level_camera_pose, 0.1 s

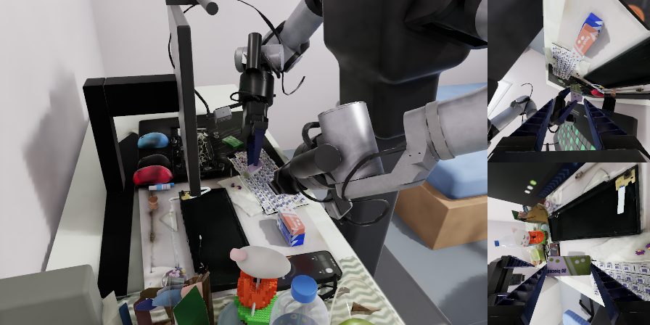R 25 442 723, -12 70 -70, -13 69 72, 83. L 94 402 628, -17 64 75, -76 39 -51, 62. Camera 574, 1 51 86, 100 -1 0
R506610431488570430487569572083 L523600407483564575424539449062

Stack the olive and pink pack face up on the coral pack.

R509608431492563423497577563043 L523600408477560577425540447063
